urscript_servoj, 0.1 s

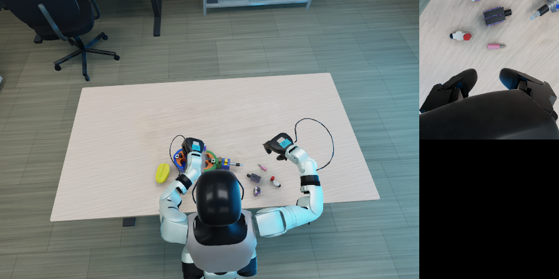R joints -28 -64 -2 12 -31 -36 27, 299 -246 174, 0 1 -100, 70 72 0, 29, tips -11 63 126, -11 100 124, -47 42 56. L joints -52 22 -47 22 76 37 -25, 379 109 73, 14 30 -94, 94 -35 3, 0, tips 8 77 122, 8 84 125, 46 40 54. Camera -112 27 1105, 47 -1 -88, -5 -100 -2
servoj([-0.4803, -1.1211, -0.0316, 0.2024, -0.5339, -0.6321, 0.4651]) # right
rq_move(177) # right
set_thumb([-0.011, 0.063, 0.126]) # right
set_index([-0.011, 0.100, 0.124]) # right
set_middle([-0.047, 0.042, 0.056]) # right
servoj([-0.9086, 0.3826, -0.8266, 0.3844, 1.3340, 0.6473, -0.4429]) # left
rq_move(255) # left
set_thumb([0.008, 0.077, 0.122]) # left
set_index([0.008, 0.084, 0.125]) # left
set_middle([0.046, 0.040, 0.054]) # left

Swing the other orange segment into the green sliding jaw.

rq_move(164) # right
set_middle([-0.047, 0.042, 0.055]) # right
servoj([-0.9364, 0.3979, -0.8394, 0.4814, 1.2968, 0.5266, -0.3365]) # left
